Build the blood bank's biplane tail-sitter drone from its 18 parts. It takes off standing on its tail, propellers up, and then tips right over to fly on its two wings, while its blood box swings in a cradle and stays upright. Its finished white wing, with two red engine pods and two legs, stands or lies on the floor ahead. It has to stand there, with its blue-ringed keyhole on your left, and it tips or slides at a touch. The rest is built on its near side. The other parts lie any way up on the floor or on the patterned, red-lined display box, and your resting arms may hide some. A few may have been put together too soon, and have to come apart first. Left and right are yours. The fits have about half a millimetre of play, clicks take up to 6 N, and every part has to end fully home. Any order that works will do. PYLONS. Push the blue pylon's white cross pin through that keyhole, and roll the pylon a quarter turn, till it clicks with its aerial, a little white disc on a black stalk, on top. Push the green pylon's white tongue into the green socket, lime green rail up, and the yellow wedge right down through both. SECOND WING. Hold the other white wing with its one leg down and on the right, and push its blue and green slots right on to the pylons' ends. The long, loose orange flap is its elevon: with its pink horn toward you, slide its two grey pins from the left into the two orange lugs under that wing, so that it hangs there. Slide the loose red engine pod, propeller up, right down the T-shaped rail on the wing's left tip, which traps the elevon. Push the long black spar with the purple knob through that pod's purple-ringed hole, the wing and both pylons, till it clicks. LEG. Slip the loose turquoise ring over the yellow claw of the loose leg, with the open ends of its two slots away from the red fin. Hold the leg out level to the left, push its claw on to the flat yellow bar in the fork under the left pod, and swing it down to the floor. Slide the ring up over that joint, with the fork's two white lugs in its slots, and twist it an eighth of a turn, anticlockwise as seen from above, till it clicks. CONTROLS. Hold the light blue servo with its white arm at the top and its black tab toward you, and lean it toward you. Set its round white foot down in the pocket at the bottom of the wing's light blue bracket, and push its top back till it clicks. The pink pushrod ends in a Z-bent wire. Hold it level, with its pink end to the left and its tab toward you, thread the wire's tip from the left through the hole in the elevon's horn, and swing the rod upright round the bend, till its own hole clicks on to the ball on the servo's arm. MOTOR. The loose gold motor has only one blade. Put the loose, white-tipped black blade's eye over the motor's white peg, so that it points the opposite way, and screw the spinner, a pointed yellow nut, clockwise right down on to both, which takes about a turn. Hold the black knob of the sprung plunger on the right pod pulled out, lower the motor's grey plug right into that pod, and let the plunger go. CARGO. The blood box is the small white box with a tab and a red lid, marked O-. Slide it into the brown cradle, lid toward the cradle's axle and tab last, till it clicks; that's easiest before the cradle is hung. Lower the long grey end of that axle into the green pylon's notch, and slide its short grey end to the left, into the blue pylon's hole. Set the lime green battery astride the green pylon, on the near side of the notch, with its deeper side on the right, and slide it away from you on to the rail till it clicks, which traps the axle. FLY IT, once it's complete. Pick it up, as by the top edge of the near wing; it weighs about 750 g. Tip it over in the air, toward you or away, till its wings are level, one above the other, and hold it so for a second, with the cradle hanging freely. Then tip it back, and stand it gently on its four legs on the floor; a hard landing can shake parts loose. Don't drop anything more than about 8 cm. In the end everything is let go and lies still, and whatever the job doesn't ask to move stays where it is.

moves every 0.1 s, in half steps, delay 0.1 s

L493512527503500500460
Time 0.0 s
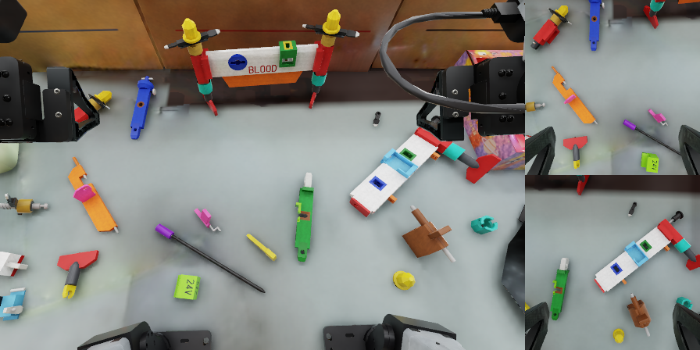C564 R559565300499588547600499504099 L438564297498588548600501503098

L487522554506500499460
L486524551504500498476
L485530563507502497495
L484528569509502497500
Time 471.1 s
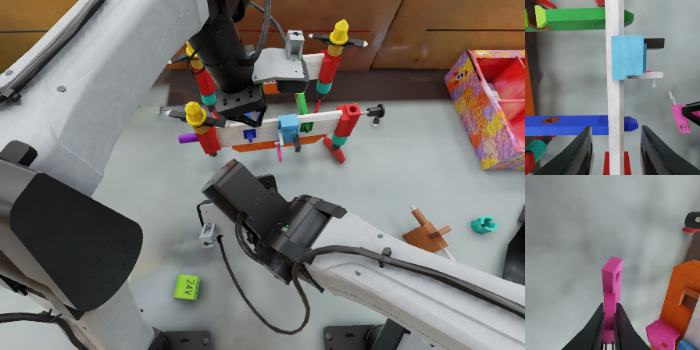C564 R494622293484580558479439577008 L497594322527596508513505401039

R491486548536518498492
R495486543534518500492
R497484539533520498492
R498484535530520502492
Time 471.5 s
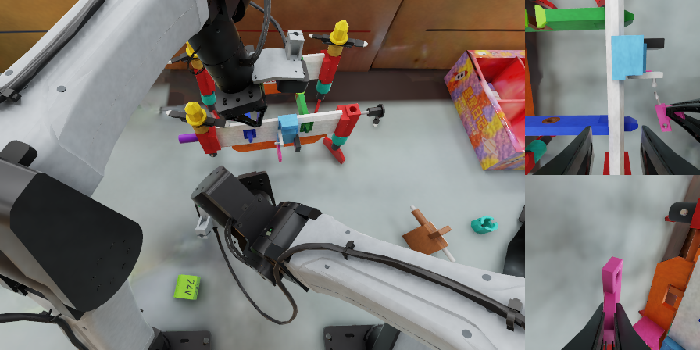C564 R493623299491570570480429568008 L497594322527596508513505401039

R498484530528518502492
R499484526527518504492
R501484523525516503492
R501486520522516503492
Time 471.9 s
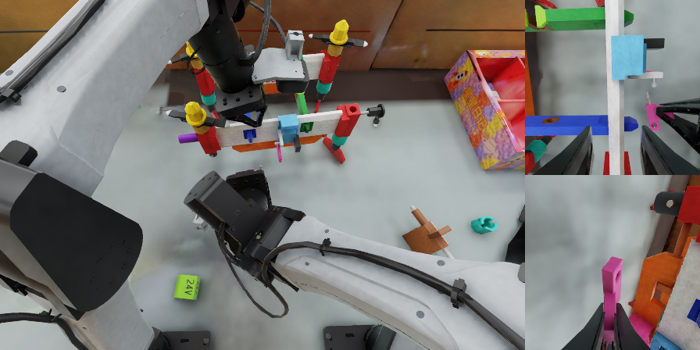C564 R493623303496563578483423561008 L497594322527596508513505401039

R502486518522516503492
R501486516521516505492
R502486514521514505492
R504486512521514505492
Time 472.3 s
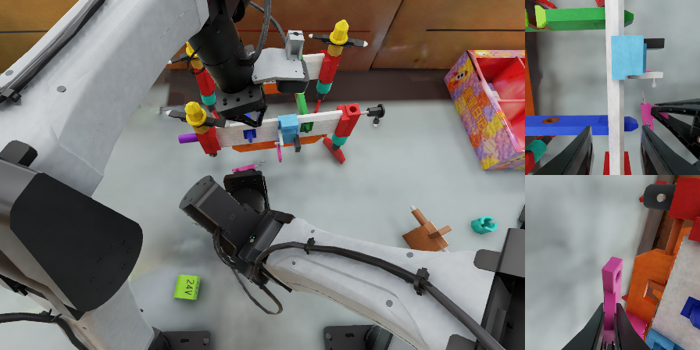C564 R493623306501555584486417555008 L497594322527596508513505401039

R504486512521516505492
R502486511521516505492
R503486509521516505492
R506486509521516505492
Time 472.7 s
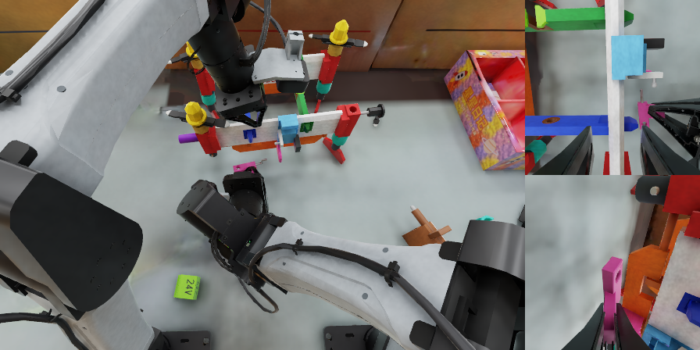C564 R493622307505548587488413549008 L497594322527596508513505401039

R507486507521516505492
R508486506521516505492
R508486506521516505492
R514486505517512504492
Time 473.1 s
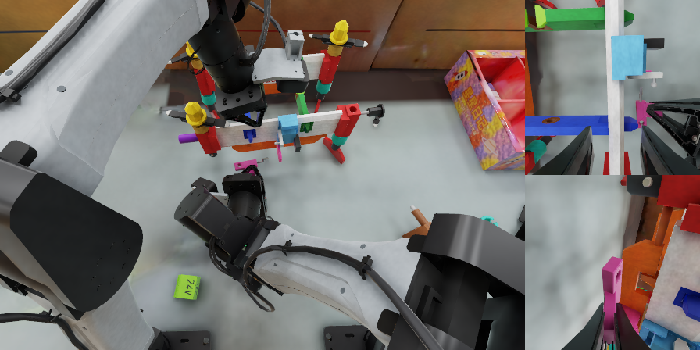C564 R494622308510542590490410542008 L497594321527596508513505401039

R518486505514510505492
R521488505509506504492
R515486506507506505492
R508482506507504505492
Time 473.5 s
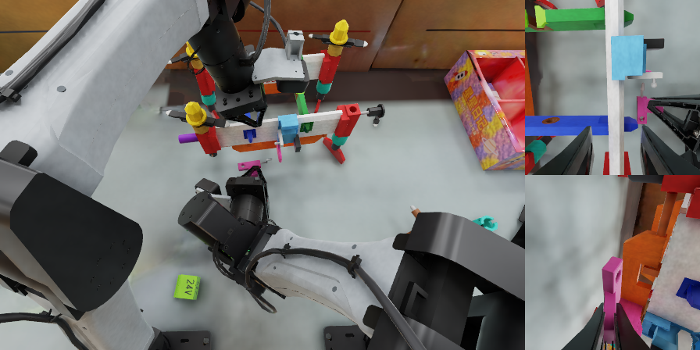C564 R495623308512538592491409539008 L497594321527596508513505401039

R504480508507504505492
R503480507507504505492
R504480505507504505492
R504482505507504505492
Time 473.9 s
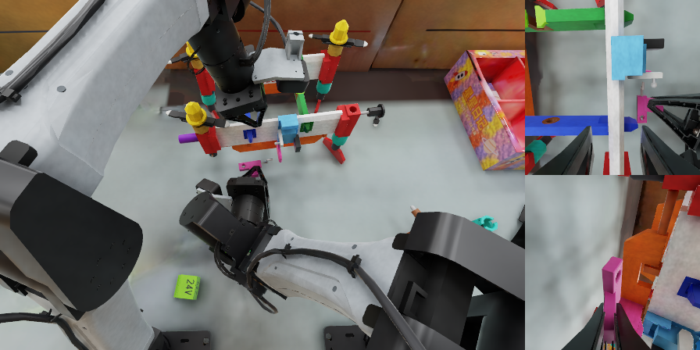C564 R495623308512538592491408539008 L497594321527596508513505401039

R504482505505504503492
R505484503505502503492
R503488502
R502494501
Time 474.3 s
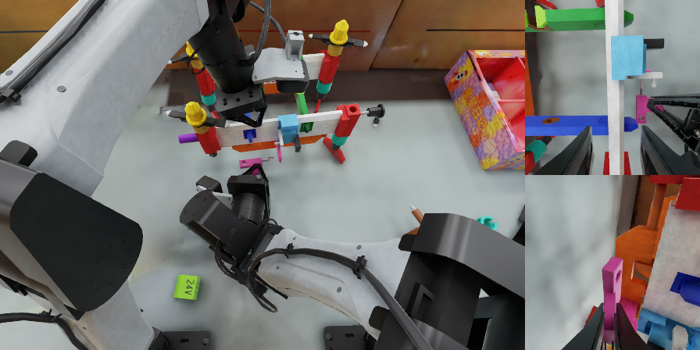C564 R496621309512536592493407537008 L497594321527596508513505401039

hold
hold
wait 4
L506516502
L512532501
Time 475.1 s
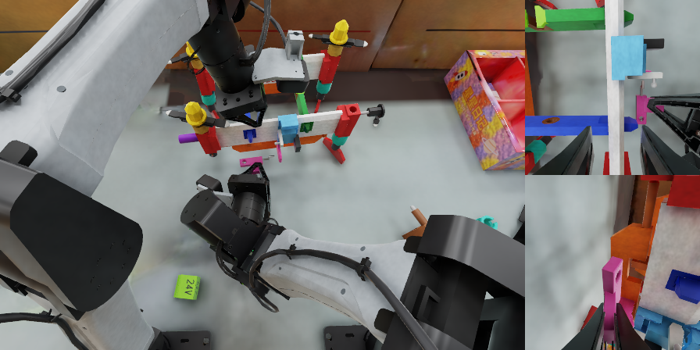C564 R496620309512535593494407536008 L497594321527596508513505401039

L510528502
L515522506
L518514513507500497500
L516520509
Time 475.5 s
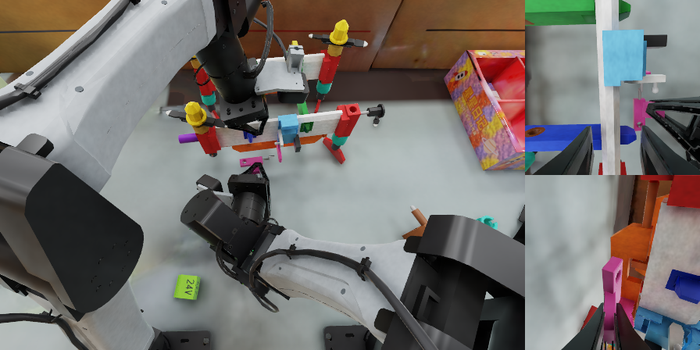C564 R496620309512535593494407536008 L498600321526596506513502401039

L513512509
L511512508
L511510508
L511514505
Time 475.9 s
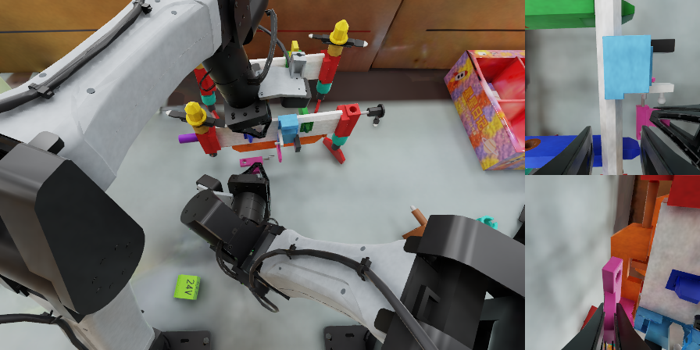C564 R496620309512535593494407536008 L499603321527596506513503401039

L511514505
L510516507
L510514507
L508508506
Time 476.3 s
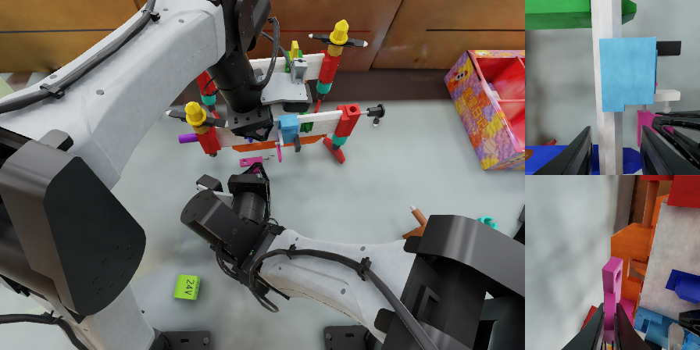C564 R496620309512535593494407536008 L500605321527596506513503401039

L507504505
L507502505503500500488
L505500503501500498488
L503500502500500500493
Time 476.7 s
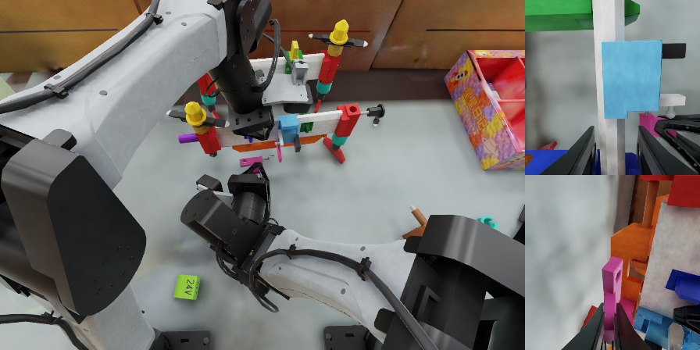C564 R496620309512535593494407536008 L501606322527596507513504401030

hold
hold
hold
L500500503500500500488
L500500503500498500488
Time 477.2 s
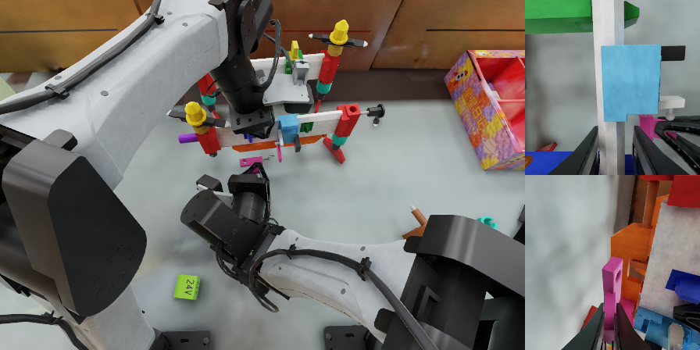C564 R496620309512535593494407536008 L501606322527596507513504401024

L500500503500500500494
hold
hold
hold
L500502503500500500484
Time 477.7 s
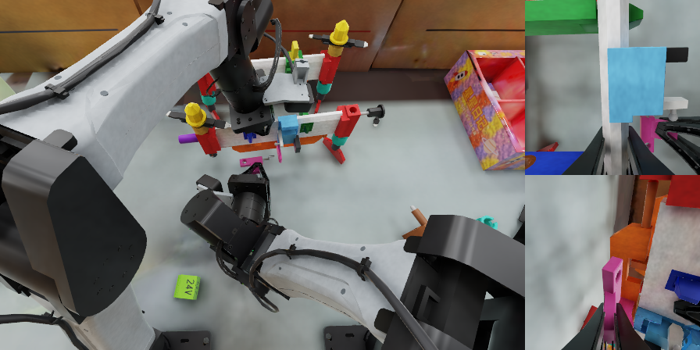C564 R496620309512535593494407536008 L501606322527596508513504401016

L502502501500500500484
L502502501500500500484
hold
hold
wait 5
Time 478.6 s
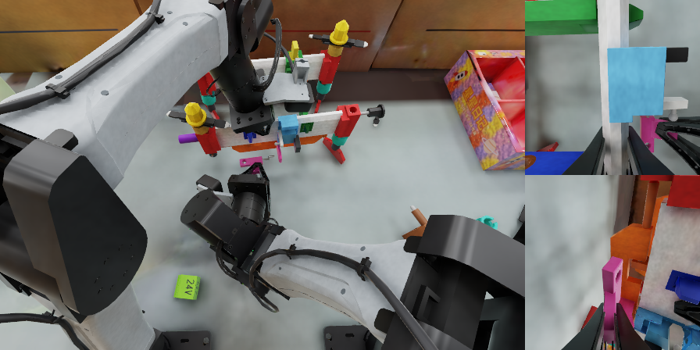C564 R496620309512536593494407536008 L501606322527596508513504401016

hold
hold
hold
hold
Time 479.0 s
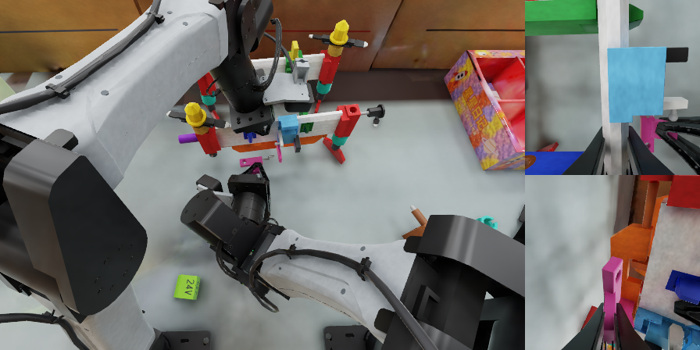C564 R496620309512536593494407536008 L501606322527596508513504401016

hold
hold
hold
hold
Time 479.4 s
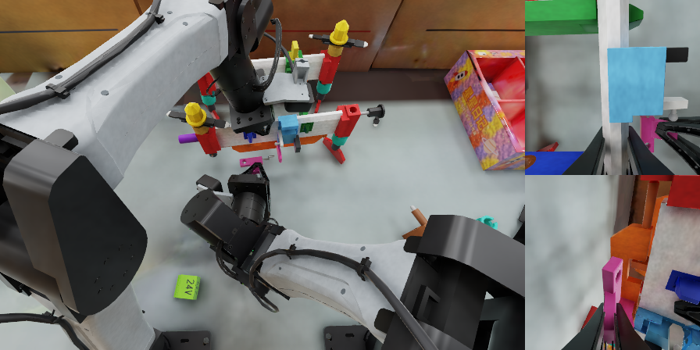C564 R496620309512536593494407536008 L501606322527596508513504401016

hold
R503498500
R506498499
R510498500
R513496499
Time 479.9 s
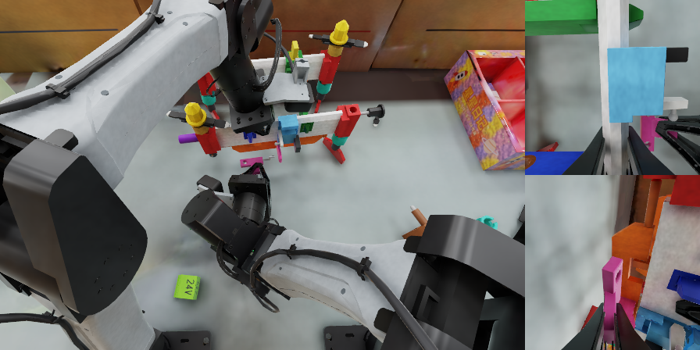C564 R497621309513536592493407537008 L501606322527596508513504401016

R509494501
R505490503
R504486505
R504484505
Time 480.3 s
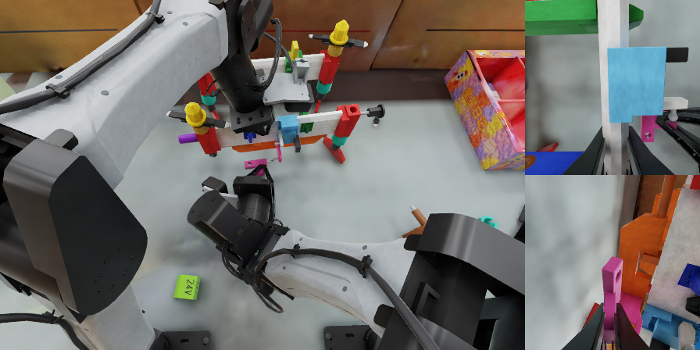C564 R499622309513537592492408538008 L501606322527596508513504401016

R506484502
R507482500
R510486500
R512490501
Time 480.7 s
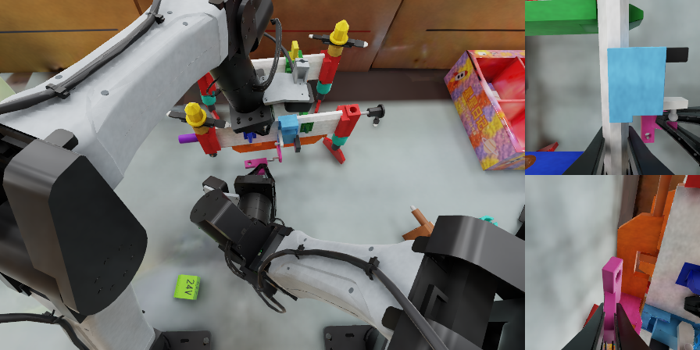C564 R499622309512537592493408538008 L501606322527596508513504401016

R513490502
R515490503
R515488503
R515488503
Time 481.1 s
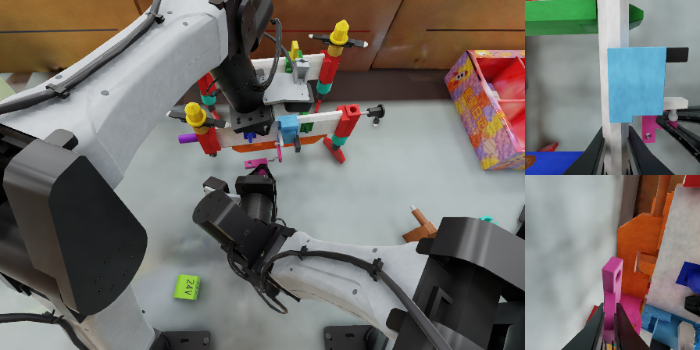C564 R499622309510537592493408538008 L501606322527596508513504401016

R515486503504504498492
R515486503506504499492
R514486505506504499493
R514488505506506499492
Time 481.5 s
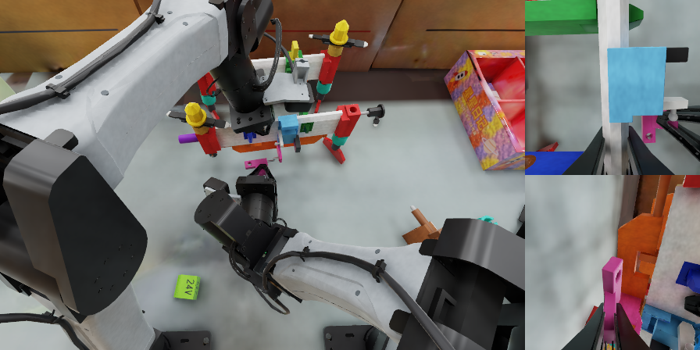C564 R499622309509537592493408538008 L501606322527596508513504401016

R512490504504506498492
R512494504502506497492
R510494502502506497492
R510496502502506497492
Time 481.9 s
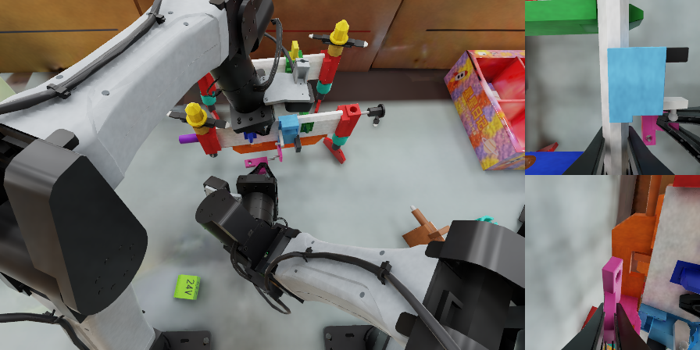C564 R499621309509536593493407537008 L501606322527596508513504401016

R509496501502506497492
R509496501
R509498501
R507498500 L497500500
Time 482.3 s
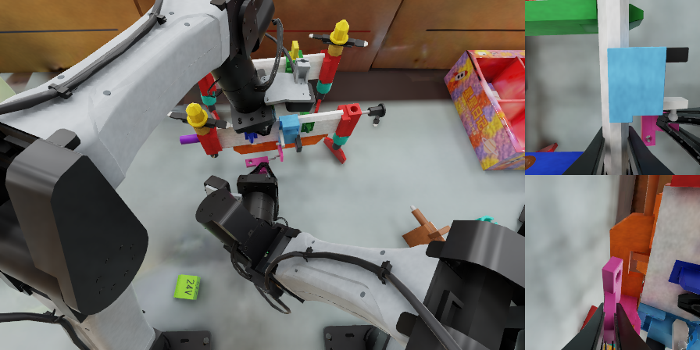C564 R499620309510536593493407537008 L502606322528596508514504401016

R507498500 L496500502
R506498502 L494498501
R504500501 L494498501
R504500501 L494498501
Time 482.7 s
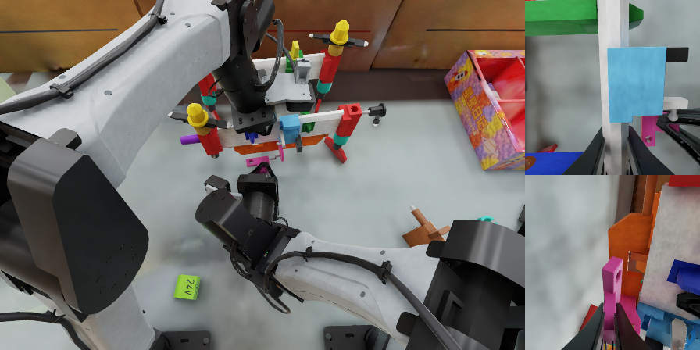C564 R500620309510536593493407536008 L502606322528596508514504401016

R504500501 L494498501
L496498499
L496498499
L496498499
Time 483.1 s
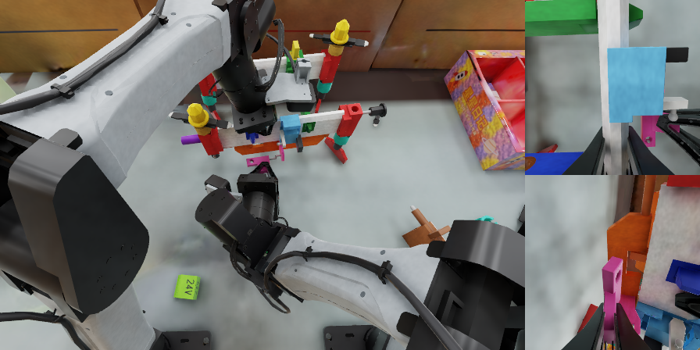C564 R500620309511535593493407536008 L502606322528596508514504401016

R496498499 L497498498
R491494499 L496498499
R487492498 L497498498
R484488499501500498492
R485490497
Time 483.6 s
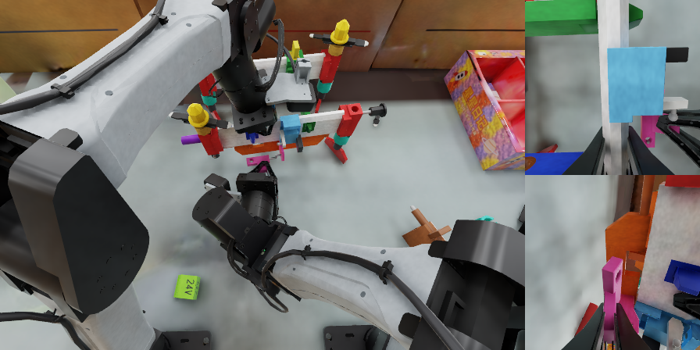C564 R500619309513535593493407536008 L502606322528596508513504401016

R485496497
R475504494496492502492
R473504493497490505492
R473504493497490505492
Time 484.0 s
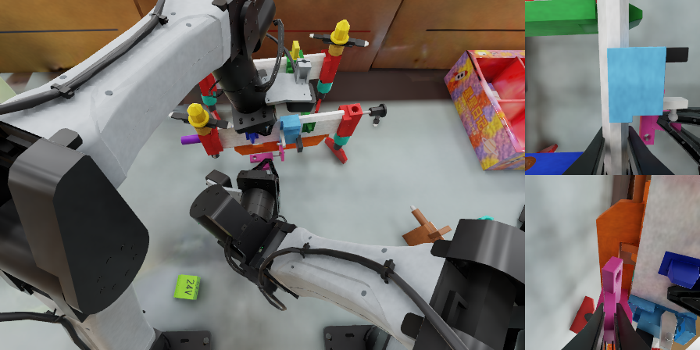C564 R501618310517534593492407535008 L502606322528596507513504401016

R473504493498490506492
R473504493497490505492
R476504496497492505492
R478504497497492505492
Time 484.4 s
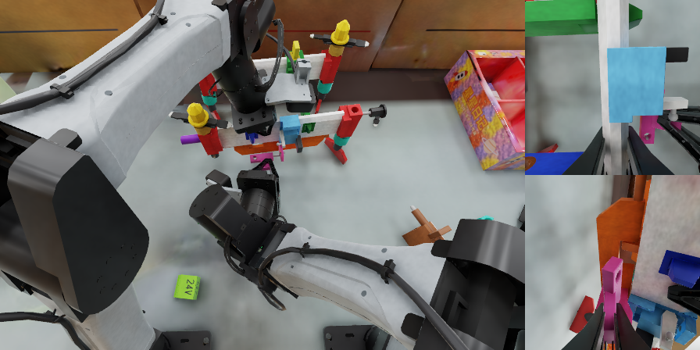C564 R501618310518534592492407536008 L502606322528596507512504401016

R480504498497492505492
R481504499498492503492
R481504499498492503492
R484504499498492503492
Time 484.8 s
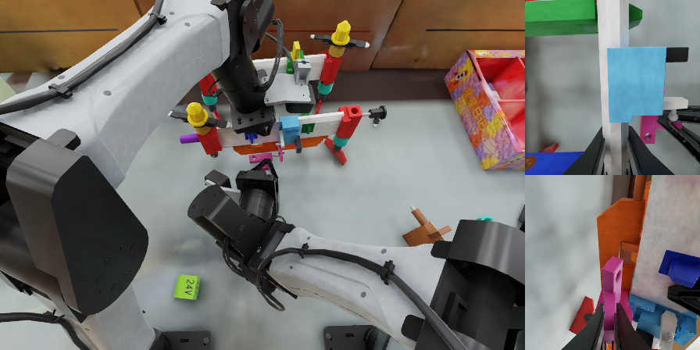C564 R501618310517534593492407535008 L502606322528596507511504401016

R486504500498492503492
R490504500498494503492
R496504502
R500504503
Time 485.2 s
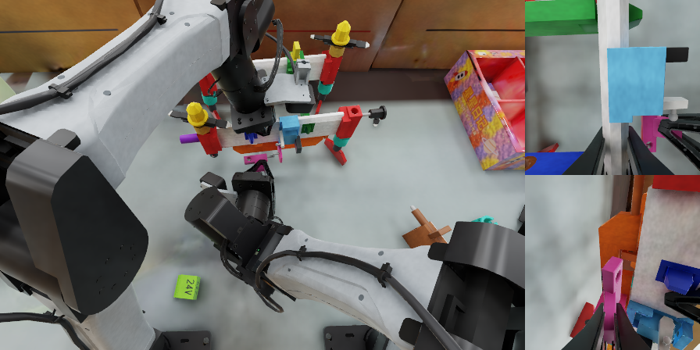C564 R498618309514534593493407536008 L502606322528596507511504401016

R503504502
R506502502
R506502502
R504502501
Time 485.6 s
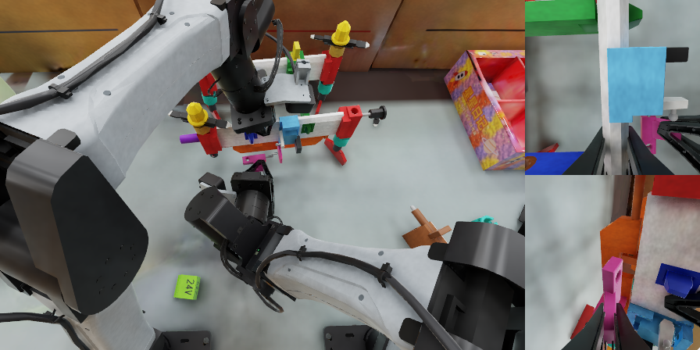C564 R498618309512535593493407536008 L502606322528596507511504401016

hold
R503502500
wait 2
R500506497
R497510498
R494512498
R498508499
R503500500
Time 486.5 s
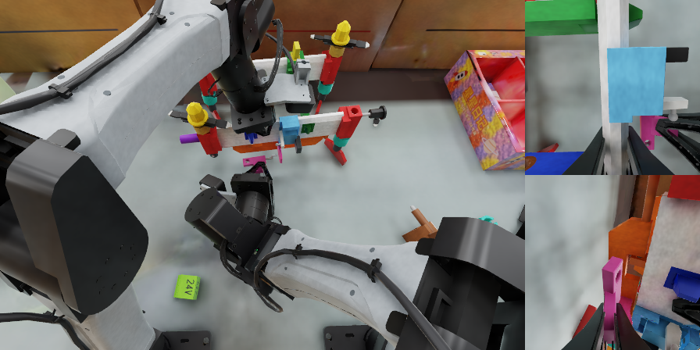C564 R498620309513536592491408537008 L502606322528596507512504401016

R504496501504504505492
R503496500502504504492
R504498498
R504498498
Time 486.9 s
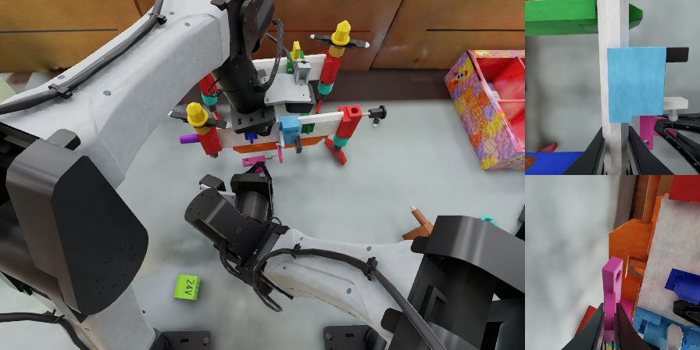C564 R498620309513536593492407537008 L502606322528596507512504401016

R504498498
R504498498
R503498500
R503498500
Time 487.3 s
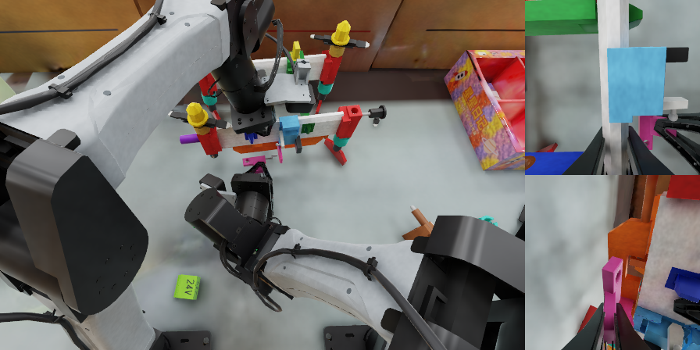C564 R498620309513535593493407536008 L502606322528596507512504401016

hold
hold
hold
hold
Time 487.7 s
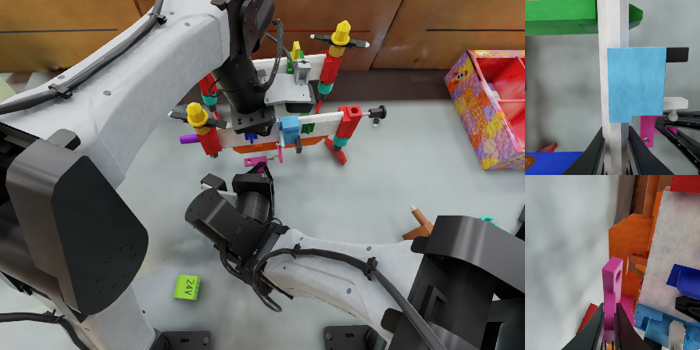C564 R498620309514535592493407537008 L502606322528596507512504401016

hold
R494496501
R491496499
R494496498
R498498499
hold
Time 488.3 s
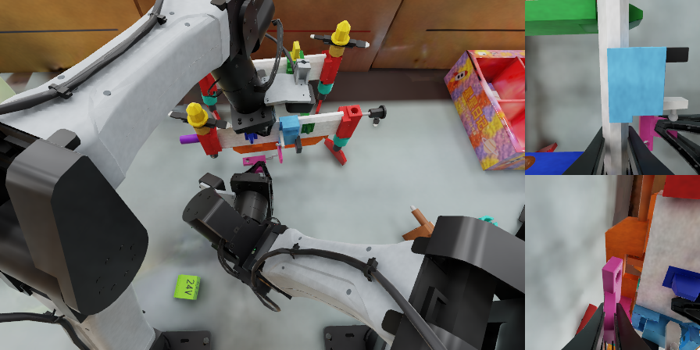C564 R498620309514535593493407536008 L502606322528596507512504401016

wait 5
R506500499
R508500499
R509502497
R509502494
R507500497
R504498501
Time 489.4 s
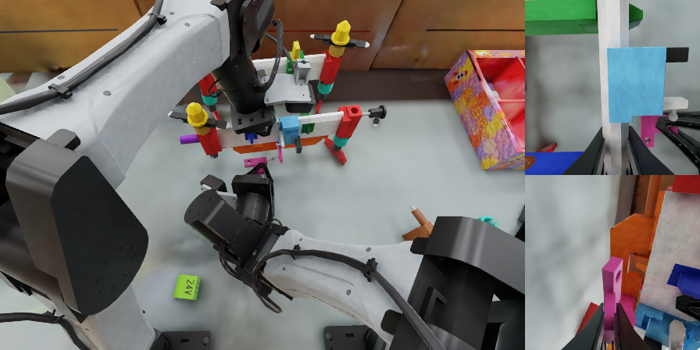C564 R498621309515535592493407537008 L502606322528596507512504401016

R505496503
R507494505
R507494500
R507494497
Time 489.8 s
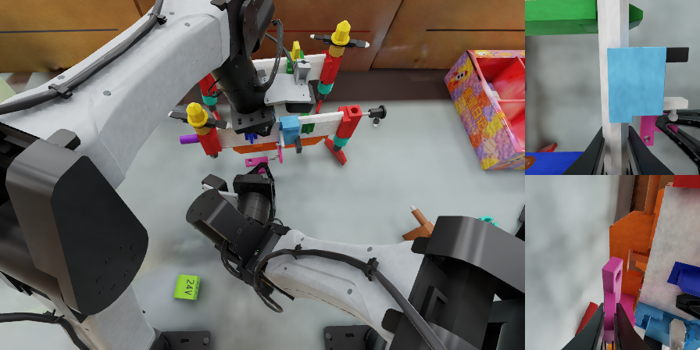C564 R499620309515535593493407536008 L502606322528596507512504401016

R507498497
R507502497
R507504500
R508504503
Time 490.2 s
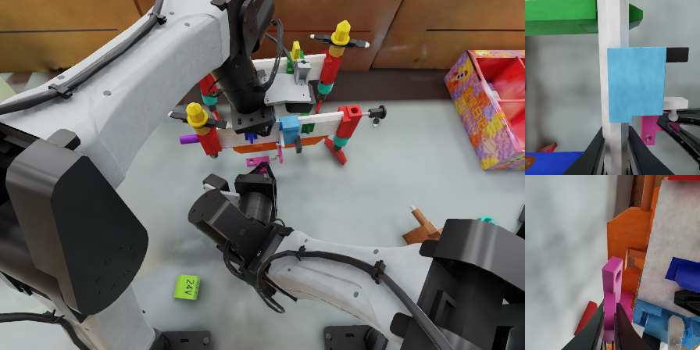C564 R500620309515535593493407536008 L502606322528596507512504401016

R509502501
R507500500
hold
hold
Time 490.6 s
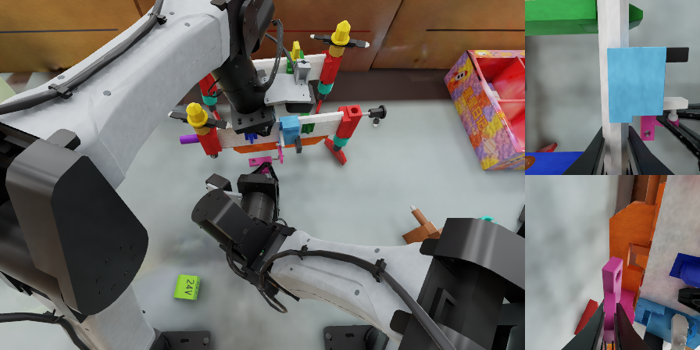C564 R501620309515535593493407536008 L502606322528596507512504401016

hold
hold
hold
hold
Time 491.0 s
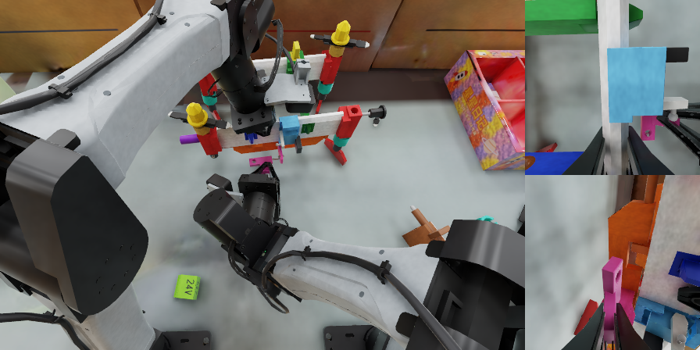C564 R501620309514535593493407536008 L502606322528596507512504401016

hold
hold
hold
R500498500499500504492
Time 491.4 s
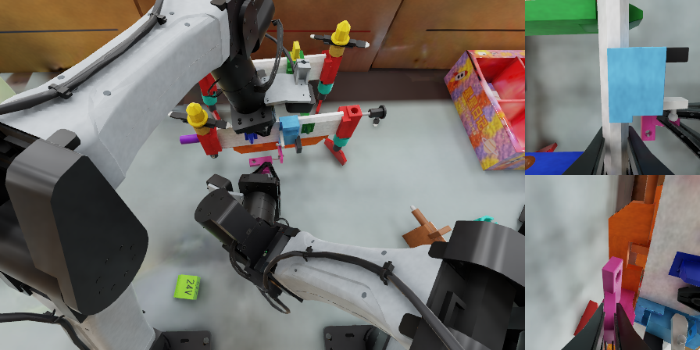C564 R501620309514535593493407536008 L502606322528596507512504401016

R501496498499502509492
R501494498497500518492
R501496498496500527492
R501498498495500531492
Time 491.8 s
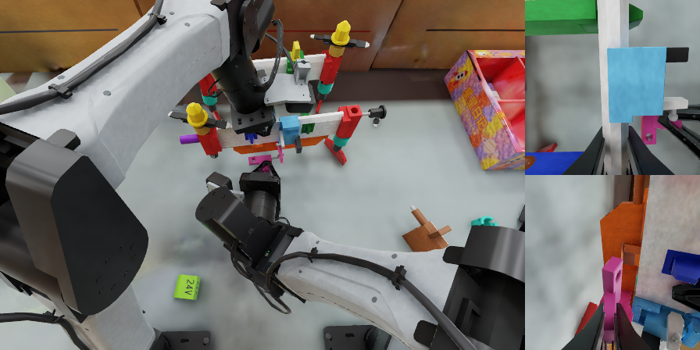C564 R501619309512535593496407536008 L502606322528596507512504401016

R500500497493498534492
R500502497493498534492
R500502497492498536492
R500502497492498536492
